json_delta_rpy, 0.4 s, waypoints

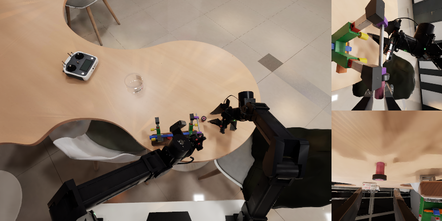R 443 -222 62, 24 67 -70, -94 35 0, 43. L 294 -132 170, 51 -70 -50, 5 -56 82, 14. Camera 48 6 877, 48 -1 -88, -3 -100 -1

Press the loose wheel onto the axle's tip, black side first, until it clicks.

{"right": {"position": {"x": 12.7, "y": 30.2, "z": -32.3}, "rotation": {"roll": 0.1, "pitch": -0.2, "yaw": -2.1}, "grip": 0.50}, "left": {"position": {"x": 0.2, "y": -0.1, "z": 0.1}, "grip": 0.00}}
